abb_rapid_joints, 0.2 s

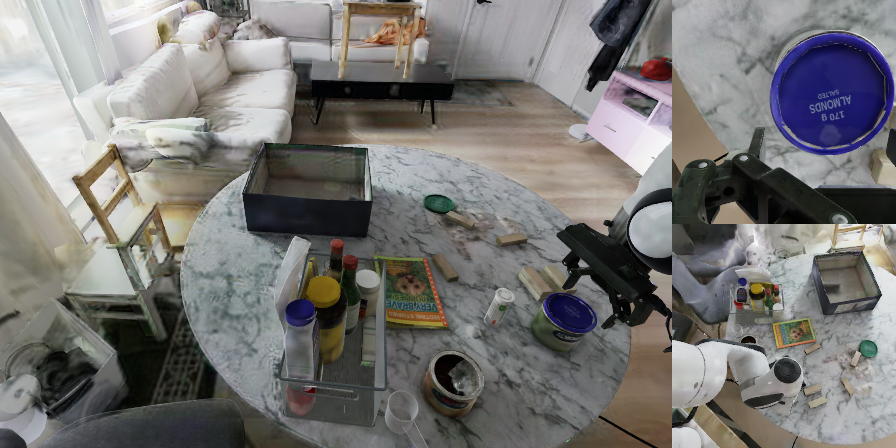R joints 12 4 -37 -151 8 155 80, 389 -192 79, 1 0 -100, 92 -38 1, 89. Camera 369 454 597, 59 -51 -63, -63 -78 5
MoveAbsJ [12.3,3.9,-37.2,-150.6,7.8,155.2,80.0], vmax, fine, tool0;
g_MoveTo 88.6;

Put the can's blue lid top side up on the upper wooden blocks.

MoveAbsJ [11.8,7.0,-36.0,-149.3,11.7,155.9,76.3], vmax, fine, tool0;
g_MoveTo 88.4;
